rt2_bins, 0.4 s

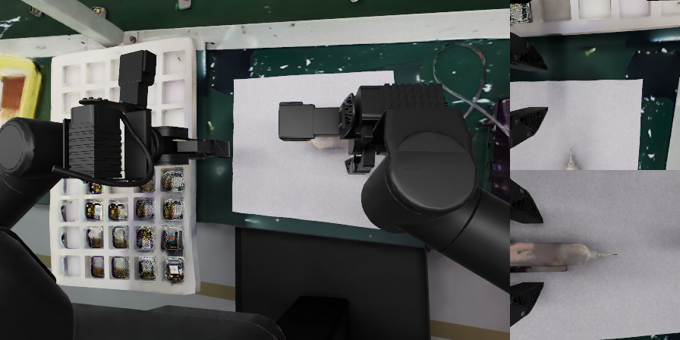R 263 -135 28, 1 26 -97, 100 0 1, 71. L 236 94 86, 7 -19 -98, 1 -98 19, 47. Camera 154 -194 717, 7 32 -95, 2 -95 -32

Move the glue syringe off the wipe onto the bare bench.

0 128 129 123 128 128 127 181 128 128 128 128 128 128 145
